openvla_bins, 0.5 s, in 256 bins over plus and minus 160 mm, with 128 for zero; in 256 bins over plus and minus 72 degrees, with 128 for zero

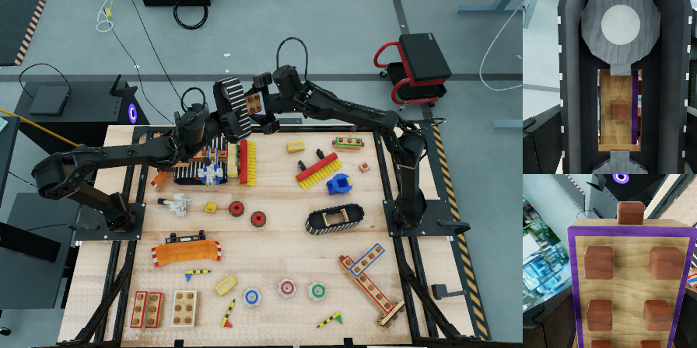R -41 -214 965, -79 -10 61, 19 90 39, 63. L -93 -185 921, 55 -63 55, 76 11 -64, 67. Camera 1016, 0 -43 -90

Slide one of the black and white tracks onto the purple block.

128 128 128 127 128 128 70 137 124 136 128 127 128 83
